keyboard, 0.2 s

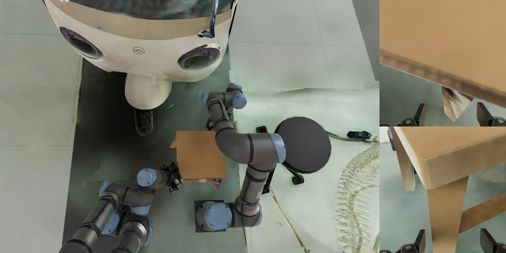R 285 1411 429, -27 63 -73, -93 3 37, 68. L 62 1392 185, 44 89 10, 39 -9 -91, 65. Camera 1596, 10 94 33, 99 -10 0

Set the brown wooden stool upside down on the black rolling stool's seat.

R> d16 r11 s11 k1 j1 x21 L> d15 r10 s10 i1 l1 x18
